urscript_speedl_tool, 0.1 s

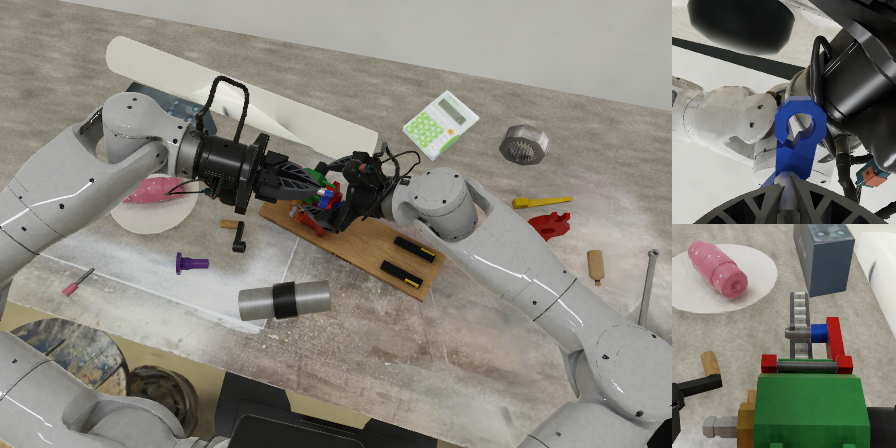R -21 767 391, -75 52 40, 47 0 88, 89. L -35 612 315, 95 24 -20, 12 29 95, 11. Camera 965, 0 92 39, 100 0 0

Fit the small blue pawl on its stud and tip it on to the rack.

speedl(in_tool([0.000, 0.000, 0.000, 0.00, 0.00, 0.00]), a=5) # right
rq_move(1) # right
speedl(in_tool([0.096, 0.185, -0.102, -0.70, -0.56, -0.38]), a=5) # left
rq_move(255) # left
